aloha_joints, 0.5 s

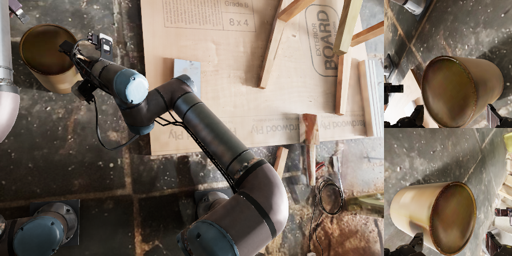R joints 120 -73 104 -166 -76 77, 522 222 286, 47 55 -69, 45 52 72, 88. L joints 95 -48 44 -55 -117 53, 635 364 290, -42 -49 -77, 50 58 -64, 87. Camera 189 101 1136, 14 -28 -95, -4 -96 28
[1.651, -0.843, 0.775, -0.963, -2.038, 0.927, 1.00, 2.095, -1.267, 1.811, -2.898, -1.323, 1.343, 1.00]

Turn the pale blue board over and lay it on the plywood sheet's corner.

[1.651, -0.843, 0.775, -0.963, -2.038, 0.927, 1.00, 1.976, -1.307, 2.070, -2.908, -1.632, 1.529, 1.00]
